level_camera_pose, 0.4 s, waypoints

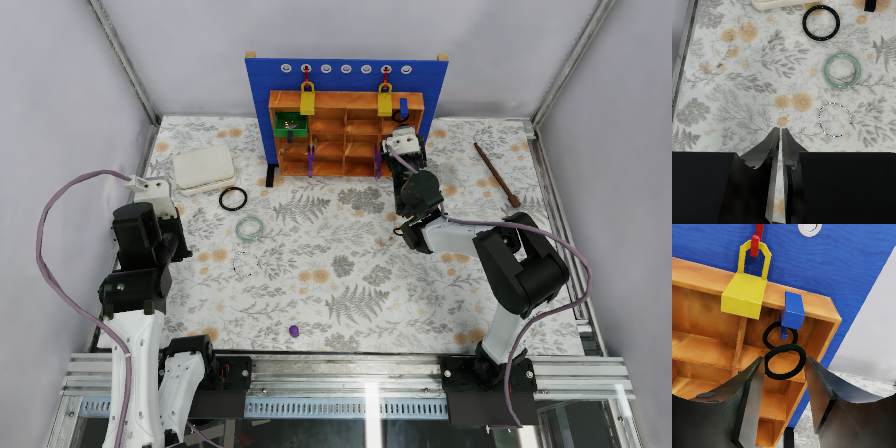R 150 721 645, -6 -25 97, 96 -26 -1, 35. L -317 753 404, -13 56 82, 99 2 15, 4. Camera 981, 0 87 50, 100 0 0
R538680411494475597596474499035 L421688351487556582599502515004

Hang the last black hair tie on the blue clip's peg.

R538680413494475597597474499023 L421688351486557581599502515003
